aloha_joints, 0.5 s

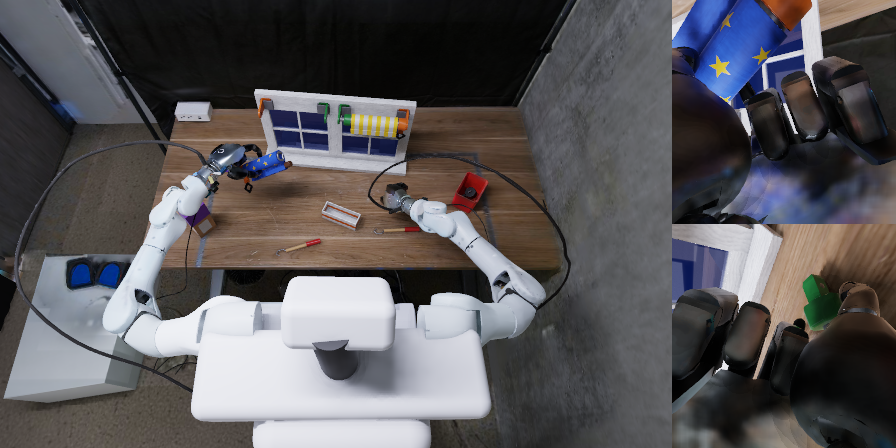R joints -35 -57 -42 -104 -99 24 8, 591 -205 29, 62 -33 -71, -48 -88 -1, 49, tips -27 -132 246, -25 -193 246, -5 -142 145, 20 -138 143, 37 -147 131. L joints 61 67 0 -103 8 -14 -12, 579 273 251, 26 -55 -79, 96 9 25, 40, tips -45 142 232, -45 193 230, -20 155 132, 0 156 130, 15 166 116. Camera -180 -10 1308, 46 2 -89, 2 -100 -2
[1.072, 1.166, 0.001, -1.798, 0.144, -0.243, -0.206, 0.42, -0.045, 0.142, 0.232, -0.045, 0.193, 0.230, -0.020, 0.155, 0.132, 0.000, 0.156, 0.130, 0.015, 0.166, 0.116, -0.616, -0.993, -0.738, -1.810, -1.736, 0.420, 0.143, 0.51, -0.027, -0.132, 0.246, -0.025, -0.193, 0.246, -0.005, -0.142, 0.145, 0.020, -0.138, 0.143, 0.037, -0.147, 0.131]

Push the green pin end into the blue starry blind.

[1.072, 1.166, 0.001, -1.798, 0.144, -0.243, -0.206, 0.16, -0.045, 0.142, 0.232, -0.045, 0.194, 0.230, -0.020, 0.155, 0.132, 0.000, 0.156, 0.130, 0.015, 0.166, 0.116, -0.620, -0.986, -0.745, -1.810, -1.743, 0.418, 0.153, 0.12, -0.024, -0.140, 0.245, -0.023, -0.187, 0.246, -0.005, -0.142, 0.145, 0.021, -0.138, 0.143, 0.037, -0.147, 0.131]
